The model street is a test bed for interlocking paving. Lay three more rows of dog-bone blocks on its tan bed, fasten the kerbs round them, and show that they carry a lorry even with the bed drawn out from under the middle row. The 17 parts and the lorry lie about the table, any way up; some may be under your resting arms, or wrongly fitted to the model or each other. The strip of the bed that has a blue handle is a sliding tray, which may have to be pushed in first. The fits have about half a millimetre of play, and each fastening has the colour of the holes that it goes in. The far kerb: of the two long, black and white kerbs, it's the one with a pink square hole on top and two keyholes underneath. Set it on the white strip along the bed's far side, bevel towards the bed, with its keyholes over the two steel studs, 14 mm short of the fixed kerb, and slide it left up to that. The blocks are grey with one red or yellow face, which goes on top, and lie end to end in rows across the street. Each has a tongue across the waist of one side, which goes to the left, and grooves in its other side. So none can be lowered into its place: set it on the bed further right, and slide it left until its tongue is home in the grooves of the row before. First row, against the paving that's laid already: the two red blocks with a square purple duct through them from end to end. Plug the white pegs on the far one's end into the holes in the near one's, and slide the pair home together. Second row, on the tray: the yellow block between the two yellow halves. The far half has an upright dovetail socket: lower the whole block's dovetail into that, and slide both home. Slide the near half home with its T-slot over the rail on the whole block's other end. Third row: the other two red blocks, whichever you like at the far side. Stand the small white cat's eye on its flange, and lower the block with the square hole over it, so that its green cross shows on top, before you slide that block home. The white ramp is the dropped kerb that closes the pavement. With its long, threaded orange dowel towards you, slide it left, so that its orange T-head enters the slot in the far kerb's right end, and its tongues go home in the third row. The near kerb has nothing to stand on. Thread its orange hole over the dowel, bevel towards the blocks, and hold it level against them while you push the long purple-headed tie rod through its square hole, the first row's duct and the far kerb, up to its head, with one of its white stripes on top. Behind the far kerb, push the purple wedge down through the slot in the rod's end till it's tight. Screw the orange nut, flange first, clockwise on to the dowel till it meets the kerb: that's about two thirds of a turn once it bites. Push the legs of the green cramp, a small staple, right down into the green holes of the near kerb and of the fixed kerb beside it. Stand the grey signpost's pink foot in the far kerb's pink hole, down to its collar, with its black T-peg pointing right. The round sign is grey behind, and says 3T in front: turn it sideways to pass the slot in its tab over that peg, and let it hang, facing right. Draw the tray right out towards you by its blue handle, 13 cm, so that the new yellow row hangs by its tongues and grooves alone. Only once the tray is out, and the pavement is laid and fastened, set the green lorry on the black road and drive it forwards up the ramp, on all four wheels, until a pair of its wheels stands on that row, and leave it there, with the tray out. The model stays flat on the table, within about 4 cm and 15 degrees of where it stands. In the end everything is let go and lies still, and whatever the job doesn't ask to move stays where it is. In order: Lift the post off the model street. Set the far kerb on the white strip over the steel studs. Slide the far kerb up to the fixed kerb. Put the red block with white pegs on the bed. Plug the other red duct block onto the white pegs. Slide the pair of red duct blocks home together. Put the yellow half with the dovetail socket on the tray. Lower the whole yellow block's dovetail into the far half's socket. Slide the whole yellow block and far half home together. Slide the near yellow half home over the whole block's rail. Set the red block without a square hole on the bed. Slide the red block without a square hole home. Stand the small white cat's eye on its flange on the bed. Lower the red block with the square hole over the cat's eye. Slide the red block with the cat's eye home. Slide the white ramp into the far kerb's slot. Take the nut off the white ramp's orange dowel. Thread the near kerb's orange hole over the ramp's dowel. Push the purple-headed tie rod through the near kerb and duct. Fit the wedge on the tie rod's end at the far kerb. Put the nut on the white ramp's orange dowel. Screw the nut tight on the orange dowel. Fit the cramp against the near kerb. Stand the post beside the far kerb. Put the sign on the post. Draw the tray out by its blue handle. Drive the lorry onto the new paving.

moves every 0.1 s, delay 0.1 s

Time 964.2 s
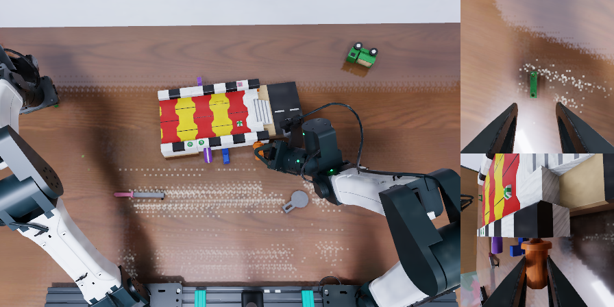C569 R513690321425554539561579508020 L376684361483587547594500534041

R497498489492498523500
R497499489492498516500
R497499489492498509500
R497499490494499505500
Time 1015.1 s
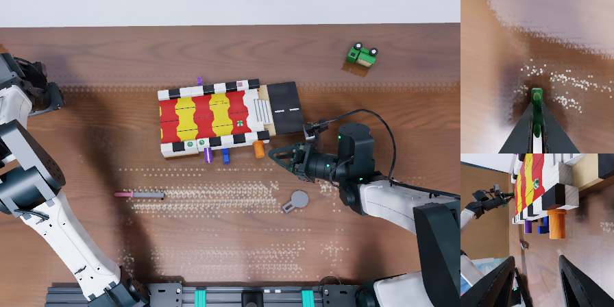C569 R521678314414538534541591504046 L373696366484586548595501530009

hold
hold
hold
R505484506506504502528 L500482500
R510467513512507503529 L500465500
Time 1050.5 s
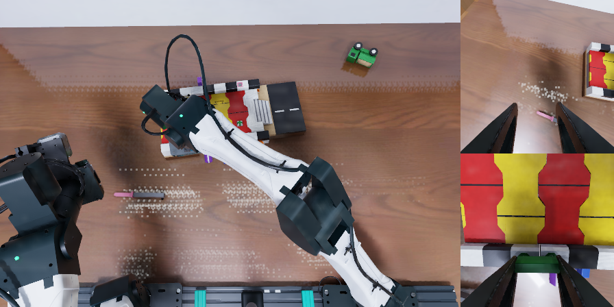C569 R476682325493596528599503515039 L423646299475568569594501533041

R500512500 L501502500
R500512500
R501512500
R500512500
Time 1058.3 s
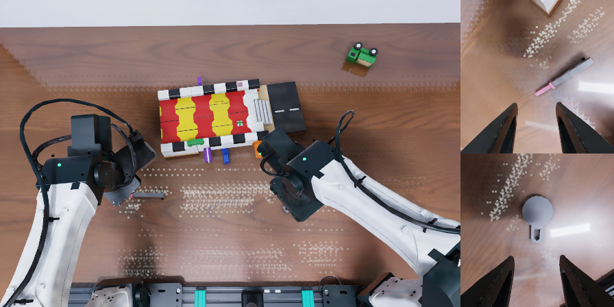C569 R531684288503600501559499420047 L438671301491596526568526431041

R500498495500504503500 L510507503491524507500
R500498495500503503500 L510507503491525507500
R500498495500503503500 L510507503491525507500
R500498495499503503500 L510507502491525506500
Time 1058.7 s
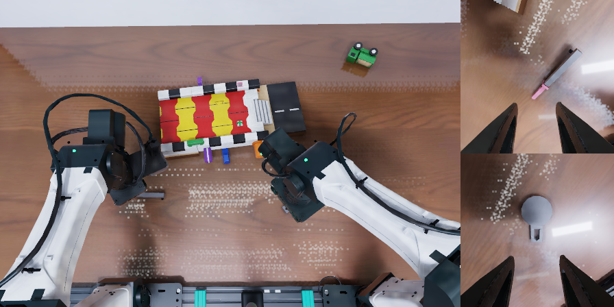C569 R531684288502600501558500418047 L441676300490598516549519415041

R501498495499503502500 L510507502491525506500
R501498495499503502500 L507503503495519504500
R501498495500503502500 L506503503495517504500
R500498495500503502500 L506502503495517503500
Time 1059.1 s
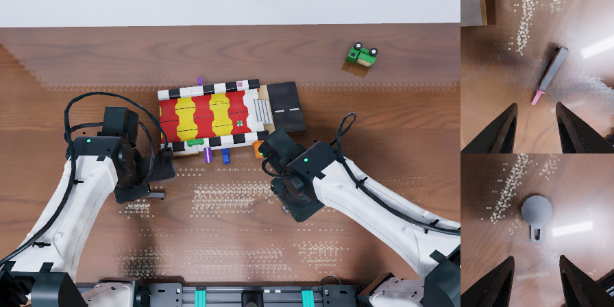C569 R531684288502600501558500418047 L443679299489599509529511405041

R501498495499503502500 L507504502494517503500
R501498495500502502500 L507504502495517503500
R501498495500502502500 L507504502495516503500
R501498495500502502500 L507504502495516503500
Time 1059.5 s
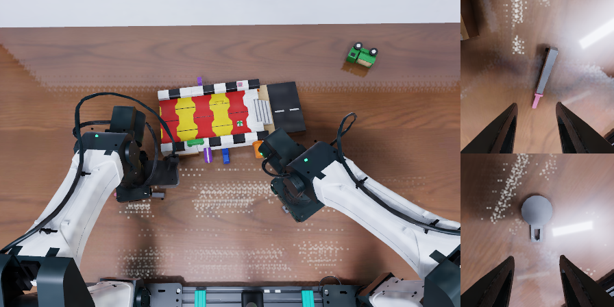C569 R531684288502600501557500418047 L445681298488599503515505401041

R501498495500502502500 L506502503496514503500
R501498495499502502500 L505500504498510502500
R500498496499502502500 L504498504500506502500
R500499497 L503497504500504501500
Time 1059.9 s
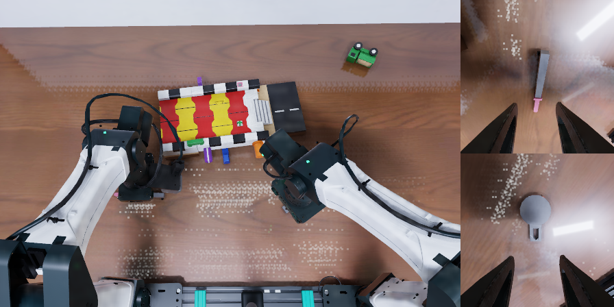C569 R531683287501600501557500418046 L446683297487599500504500400041

R500499497 L503497504500503501500
R501499497 L503497505
R501499498 L503498505
R500499498 L503498504
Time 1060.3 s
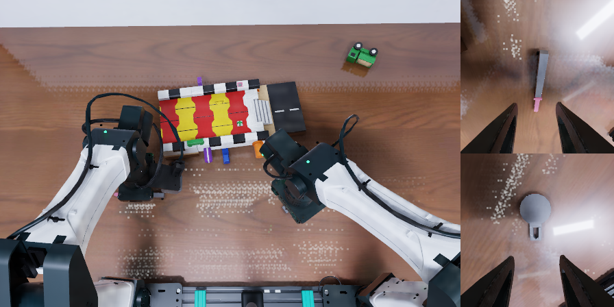C569 R531683287501600501557500418046 L446682297487599499503500400041

R501499498 L503498504
R500499498 L503498504
R500499498 L503498504
R500499498 L503498504
R500499498 L502498503
R500499498 L501498502
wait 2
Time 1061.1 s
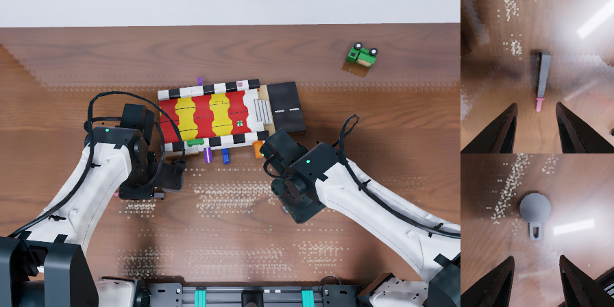C569 R531683287500600501556500417046 L447682298486599500502500400041

hold
hold
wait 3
L498510498501502500500
L496519496502504500500
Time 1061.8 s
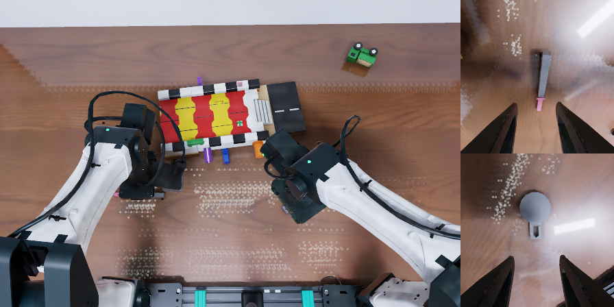C569 R531683287499600500556501417046 L447682298486599500501500400041

L496519492500503500500
L495520486498503500500
L495520490
L495519489499502500500
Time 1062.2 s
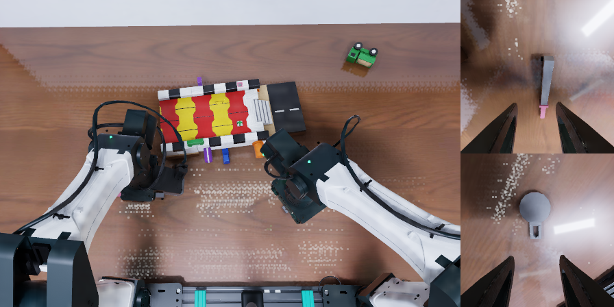C569 R531683287500600500556501417046 L447687298486599503497503400041

L495517489
L494516491
L494516491
L494514491498499500500
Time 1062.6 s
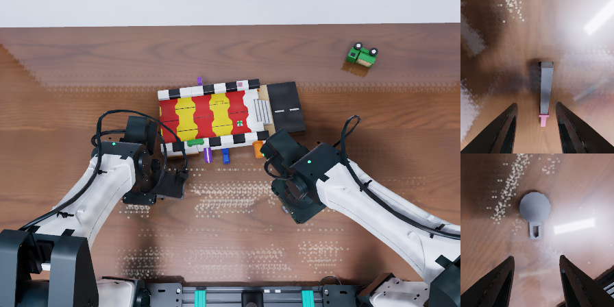C569 R531683287500600500556501417046 L446690298486599505494504400041

L494513490
L494514491
L494515491497499500500
L494513491497498500500
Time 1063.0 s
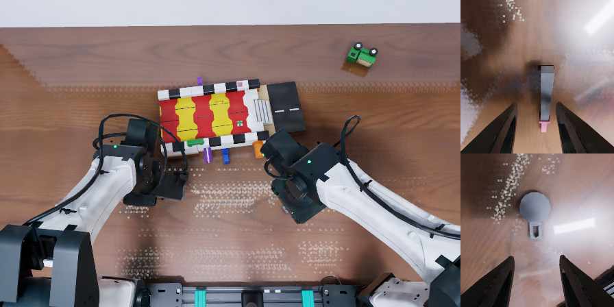C569 R531683287500600500556501417046 L446693298486599505493504400041

L495510491498498500500
L495508491
L495507491
L495506492
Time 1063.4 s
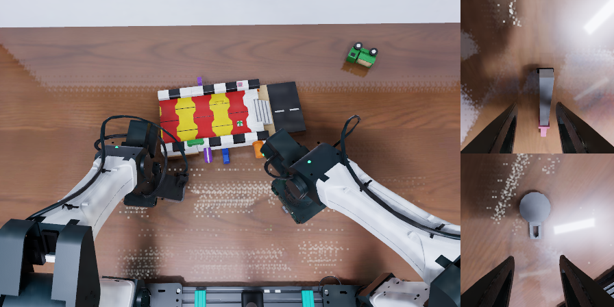C569 R531683287500600500556501417046 L446694298486599504493503400041

L495506492
L495506492
L495506492
L495506492
L495506492
L496504494
L498502497
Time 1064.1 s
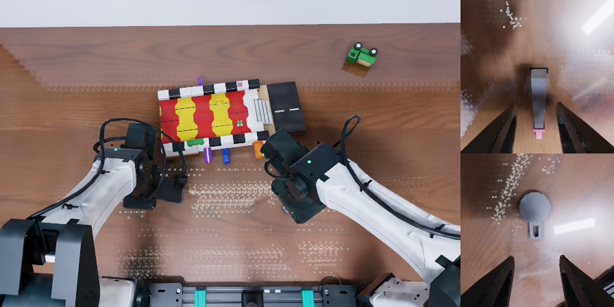C569 R531683287500600500556501417046 L445696296486599503494502400041

hold
hold
L500500500500500499460
L500500500500500499460
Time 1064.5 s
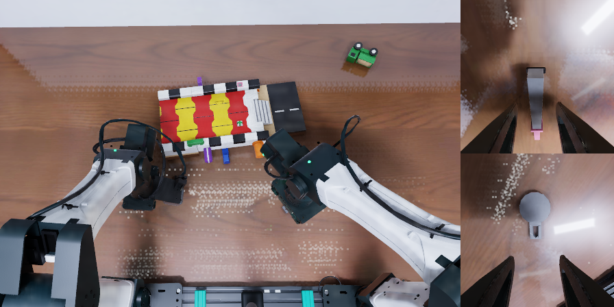C569 R531683287500600500556501417046 L445696296486599503494502400029

L500500500500500500484
L500500500500500500492
L501500500500500500492
L501500500500500500492
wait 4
L500482499
L500465499
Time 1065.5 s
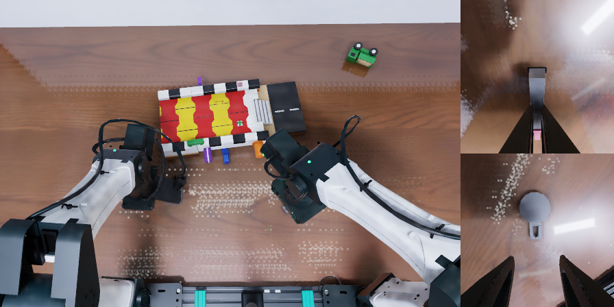C569 R531683287500600500556501417046 L444696295486599501494501400009

L501446506
L502435518508500499492
L506434524509498496492
L511437527509497493492
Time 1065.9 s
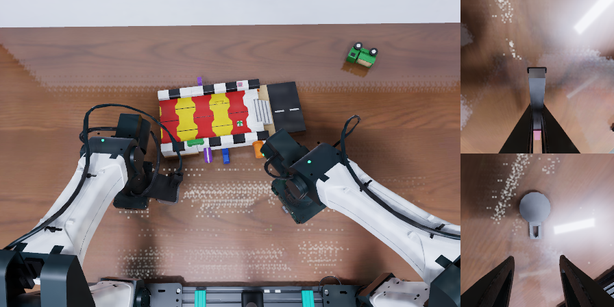C569 R531683287500600500556501417046 L445681294486599498495497400009

L518452534511495489492
L525466538511494485492
L528478535509493484492
L530484535506493482492
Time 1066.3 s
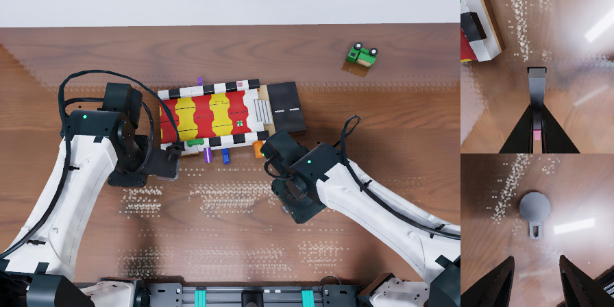C569 R531683287500600500556501417046 L449667304494599508497508400009

L532486536506493481492
L532486537507493481492
L533486537507493480492
L534484537506493479492
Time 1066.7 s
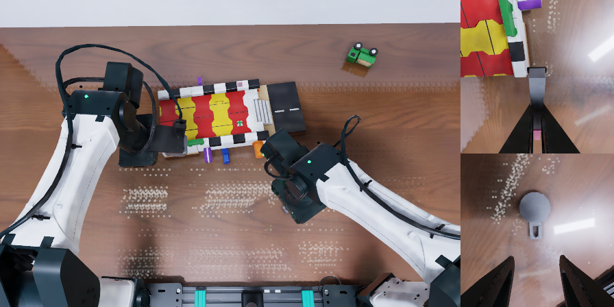C569 R531683287500600500556501417046 L456664314508599513506513401009

L533484536505494480492
L535483536505495479492
L536482536505496478492
L536481534505497479492
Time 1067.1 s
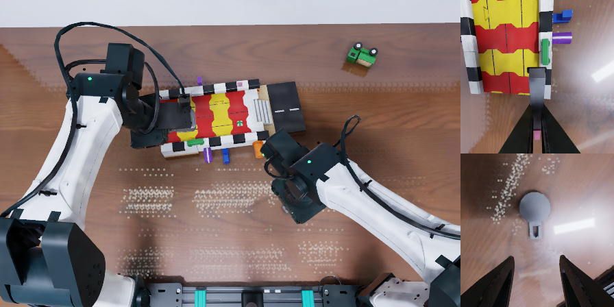C569 R531683287500600500556501417046 L463662326523595520514517402009

L537480533504497478492
L538478534504498478492
L537479531503499478492
L538478531502499477492
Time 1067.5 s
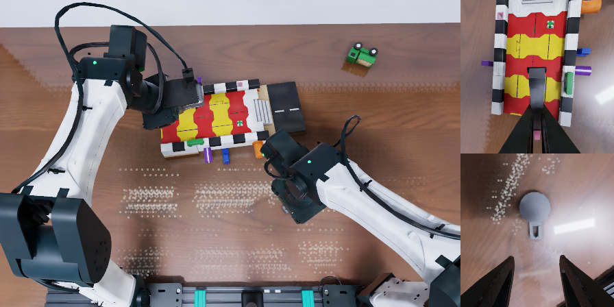C569 R531683287500600500556501417046 L471658337539588526521519404009

L539476531502500476492
L536477527502501478492
L537476526501502477492
L539474527501503476492
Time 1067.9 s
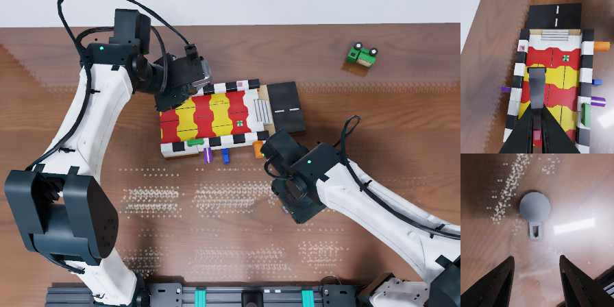C569 R531683287500600500556501417046 L479655346554579529526517405009

L535476523501503478492
L536475520499504477492
L538471522499506475492
L532474517499505479492
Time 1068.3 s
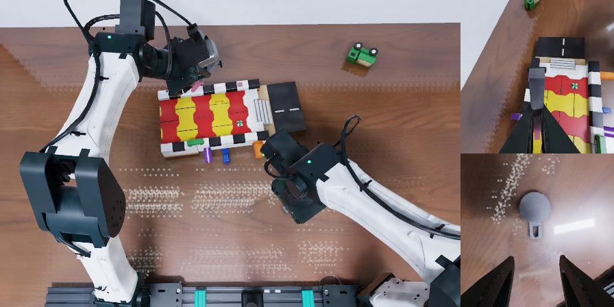C569 R531683287500600500556501417046 L487650355568567530528514405009

L533475514498507477492
L535472515498509475492
L537472516497512473492
L536476512495514472492
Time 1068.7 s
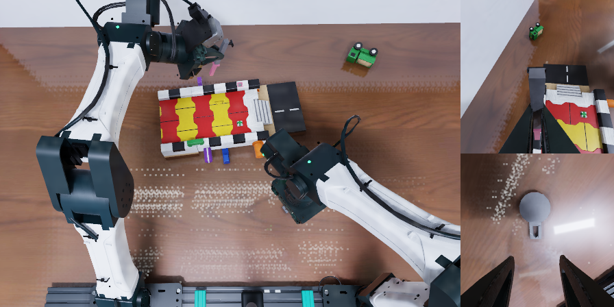C569 R531683287500600500556501417046 L495645363581551527526509404009

L532493507495514475492
L528508503495514478492
L520508497494511484492
L514515492493508490492
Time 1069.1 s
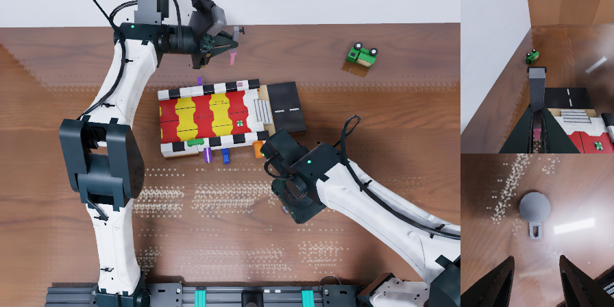C569 R531683287500600500556501417046 L502645369593532519518505402009

L509518490494506494492
L508522491495504496492
L507522492496504496492
L507516492495504497492
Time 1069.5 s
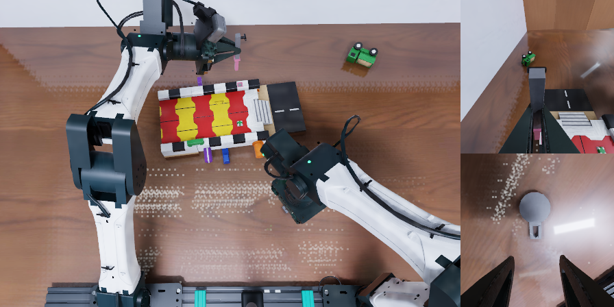C569 R531683287500600500556501417046 L503650369595528516515503401009

L507513493496504497492
L507512494497503497492
L507514494497503497492
L507514493495503498492
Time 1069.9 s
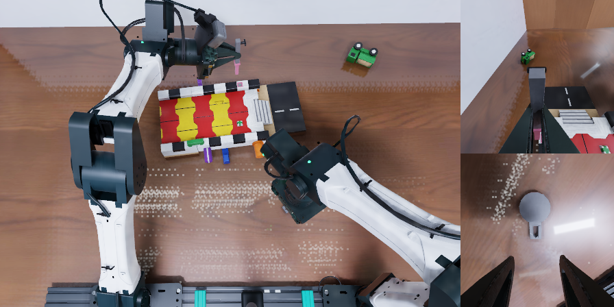C569 R531683287500600500556501417046 L504654369595528516515503401009

L507512493496504498492
L507513494496504498492
L507513494497503498492
L507510494497503498492
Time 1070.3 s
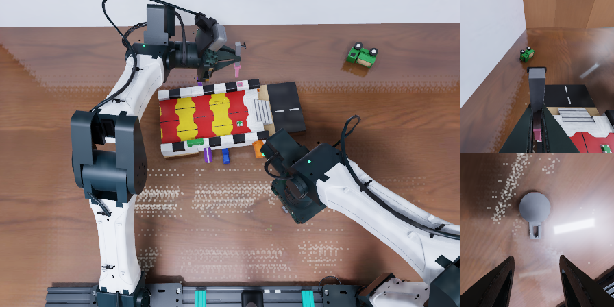C569 R531683287500600500556501417046 L504656368595528515515501401009

L507507494497503498492
L507504494497504498492
L506504494497503498492
L506503495498503498492
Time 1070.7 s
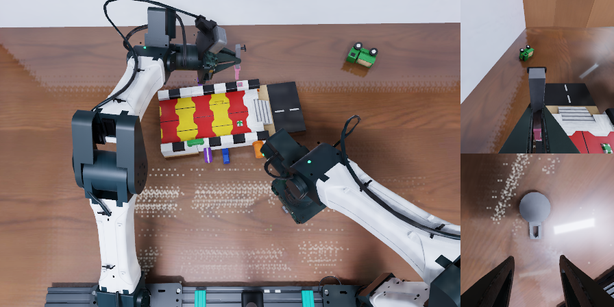C569 R531683287500600500556501417046 L504658368595528515515501401009

L506503495498503498492
L507503495498503498492
L506503495499503498492
L506503495498503498492
L506503495498503498492
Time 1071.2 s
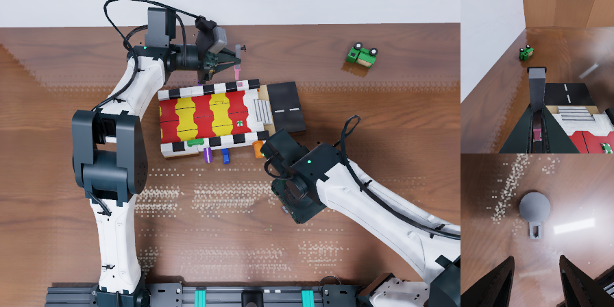C569 R531683287500600500556501417046 L504658368595528515515501401009

L506503495498503498492
L507503495498503498492
L506503495498503498492
L509504493497505497492
L511505491497506496492
L511505491497506495492
L510503492497506496492
L508503492496505497492
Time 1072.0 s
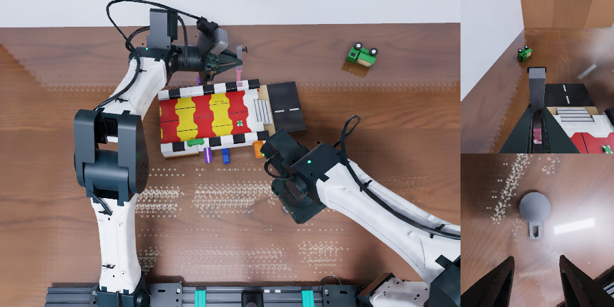C569 R531683287500600500556501417046 L505658367595527513514501401009

L507503493497504497492
L507500495499504497492
L505499497499503498492
L502498498500502499492
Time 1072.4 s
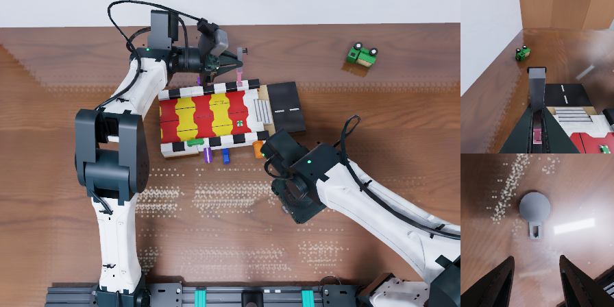C569 R531683287500600500556501417046 L505659367596527512513499401009

L500498500500501499492
L499497501501500499492
L501497500
L502497499
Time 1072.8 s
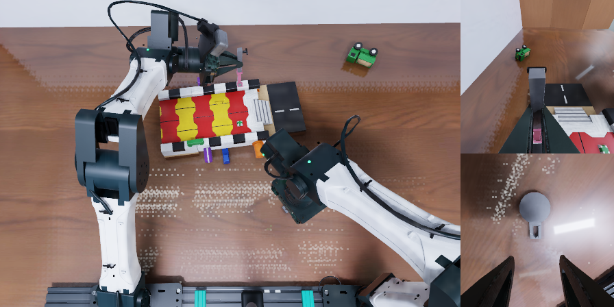C569 R531683287500600500556501417046 L505659367596527512513499401009

L501498498
L502498498
L502497498
L502497498
L502497498
L502497498
L502497498
L502497498
L501497498
L501497498
